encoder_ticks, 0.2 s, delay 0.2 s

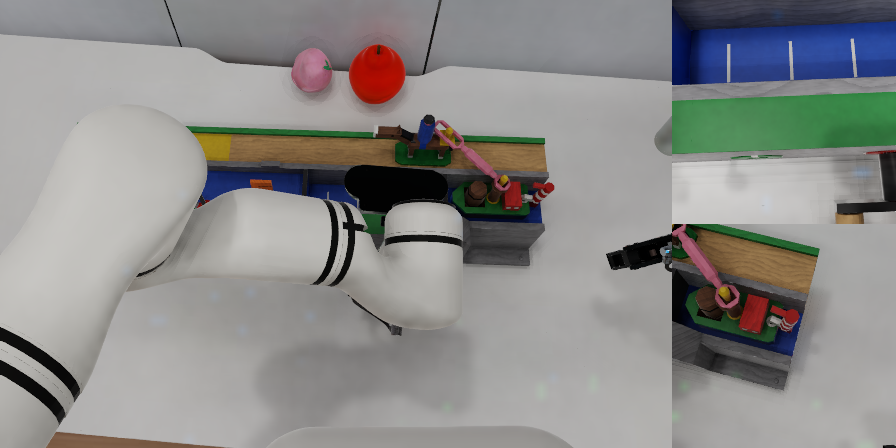R joints 65 43 -165 -105 91 44 35, 342 -275 171, 20 7 -98, 33 -94 0, 39. L joints -87 -113 159 62 111 64 91, 316 -5 48, 18 3 -98, 3 -100 -3, 17. Camera 112 40 771, 38 2 -93, 6 -100 0
2787,2540,169,855,3084,2543,2442,39,1063,767,3856,2759,3314,2775,3084,17

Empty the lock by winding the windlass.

2787,2540,169,855,3084,2543,2442,39,1063,771,3858,2784,3322,2784,3060,1
